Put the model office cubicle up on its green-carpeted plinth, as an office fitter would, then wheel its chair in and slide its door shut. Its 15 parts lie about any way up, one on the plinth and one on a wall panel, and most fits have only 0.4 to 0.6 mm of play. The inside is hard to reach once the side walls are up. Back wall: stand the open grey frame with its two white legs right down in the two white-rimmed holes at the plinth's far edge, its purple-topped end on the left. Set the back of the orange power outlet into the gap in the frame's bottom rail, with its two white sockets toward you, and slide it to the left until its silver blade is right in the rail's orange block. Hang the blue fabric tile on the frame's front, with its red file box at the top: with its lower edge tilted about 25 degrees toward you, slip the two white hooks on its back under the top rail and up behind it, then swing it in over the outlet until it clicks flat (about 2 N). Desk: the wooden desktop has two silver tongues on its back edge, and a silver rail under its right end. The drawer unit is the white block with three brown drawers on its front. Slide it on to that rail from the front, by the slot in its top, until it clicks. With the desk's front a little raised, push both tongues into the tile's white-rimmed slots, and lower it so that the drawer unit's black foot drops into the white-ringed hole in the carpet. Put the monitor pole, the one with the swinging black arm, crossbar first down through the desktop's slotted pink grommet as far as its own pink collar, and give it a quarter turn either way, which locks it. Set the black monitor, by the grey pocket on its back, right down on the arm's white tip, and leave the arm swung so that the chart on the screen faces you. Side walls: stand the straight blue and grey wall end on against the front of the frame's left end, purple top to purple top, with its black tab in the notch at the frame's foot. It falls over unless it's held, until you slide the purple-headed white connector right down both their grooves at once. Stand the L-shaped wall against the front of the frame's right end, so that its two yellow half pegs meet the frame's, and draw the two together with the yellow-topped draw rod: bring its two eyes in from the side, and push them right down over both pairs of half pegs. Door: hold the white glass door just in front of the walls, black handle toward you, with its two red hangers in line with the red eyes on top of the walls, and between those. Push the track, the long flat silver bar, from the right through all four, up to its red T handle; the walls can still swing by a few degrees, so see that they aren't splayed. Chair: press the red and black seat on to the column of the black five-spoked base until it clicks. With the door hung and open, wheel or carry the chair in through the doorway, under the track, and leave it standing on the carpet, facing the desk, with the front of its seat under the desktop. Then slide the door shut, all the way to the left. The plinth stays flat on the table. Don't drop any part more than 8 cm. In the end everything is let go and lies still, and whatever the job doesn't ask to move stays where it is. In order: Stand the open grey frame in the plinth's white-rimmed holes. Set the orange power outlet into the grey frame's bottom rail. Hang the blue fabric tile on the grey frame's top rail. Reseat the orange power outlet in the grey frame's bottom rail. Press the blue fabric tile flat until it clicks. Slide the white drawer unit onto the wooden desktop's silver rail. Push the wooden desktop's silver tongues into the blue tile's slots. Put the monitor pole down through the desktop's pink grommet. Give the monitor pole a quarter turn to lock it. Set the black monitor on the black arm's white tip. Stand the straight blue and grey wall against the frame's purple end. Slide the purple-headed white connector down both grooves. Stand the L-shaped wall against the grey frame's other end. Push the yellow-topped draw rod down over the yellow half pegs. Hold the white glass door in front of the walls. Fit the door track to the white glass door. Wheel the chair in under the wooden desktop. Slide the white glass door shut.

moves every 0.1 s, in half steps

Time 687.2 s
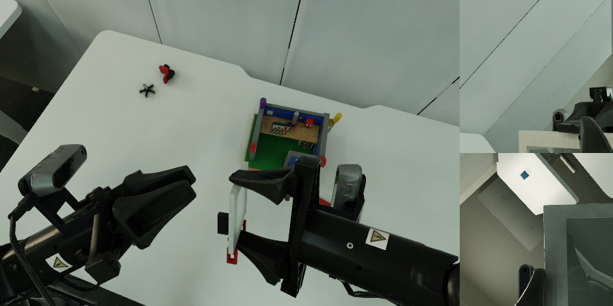C566 R501584270415534540496572430077 L489573272589473536509432427027

R509442474496506528490 L519514454494524494500
R507450477497504524490 L515514462496520495500
R503468482497502518490 L513516467494518495500
R498484488497500511490 L511516469495518497500
R495494491496498508490 L510518472496516499500
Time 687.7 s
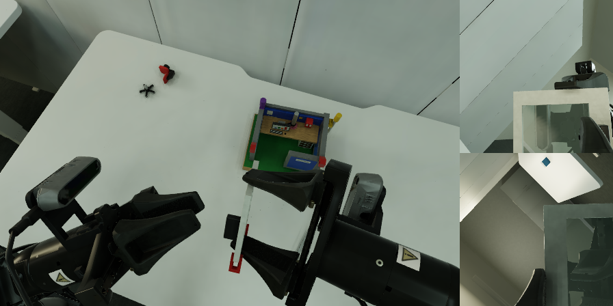C566 R503577267414525544486571431077 L491572265591468524495431428027

R496496493497498505490 L509518476494514500500
R496496493497498505490 L510518478494512500500
R496496493497498505490 L510518480494512500500
R496496493 L508518479496512499500
R498498494 L507518483496510501500
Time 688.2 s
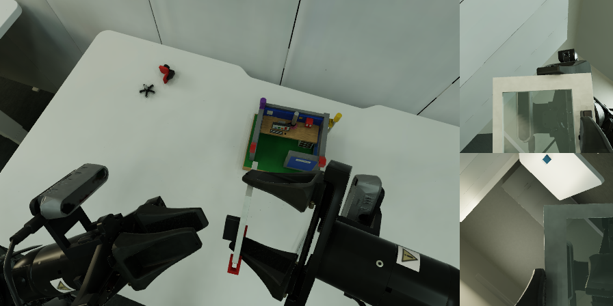C566 R502577267413524543484570430077 L492572261592465518488431429027

R499498496 L507518487495508504500
L506520494495504504500
L507520496495504504500
L506520498497502505500
L504520501495502506500
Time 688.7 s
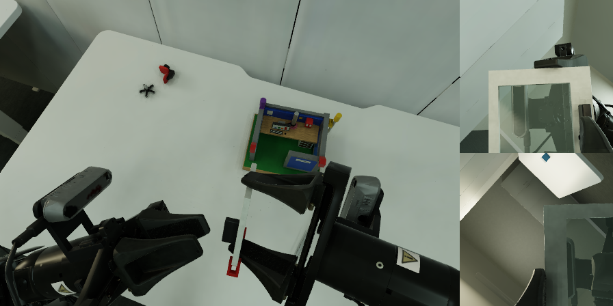C566 R502577266413524543485569430077 L492573259592465516486430430027

L504516501
L503510501
L503508501
L501504502
hold
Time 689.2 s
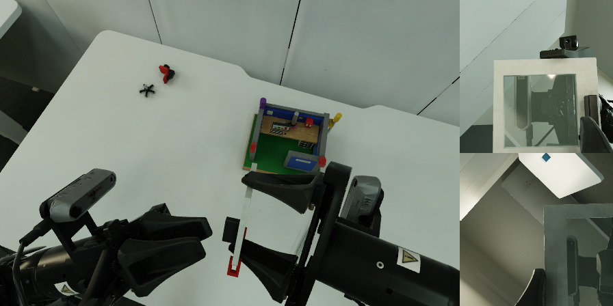C566 R502577266413524543484569430077 L493574259593467515486429431027

hold
hold
hold
L504504505500498500500
L506506506502496499500
L515500508
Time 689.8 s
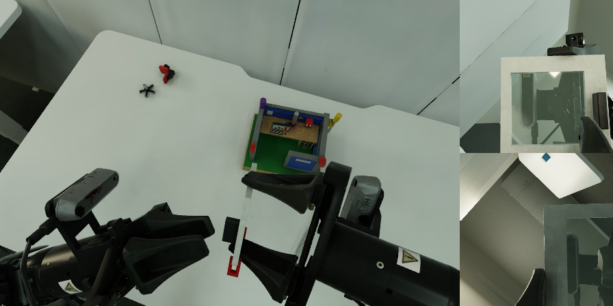C566 R502577266413524543484569430077 L493575260593468516488429431027

L518492509
L518482505
L513478502502500493500
L511478503500500494500
L513478502
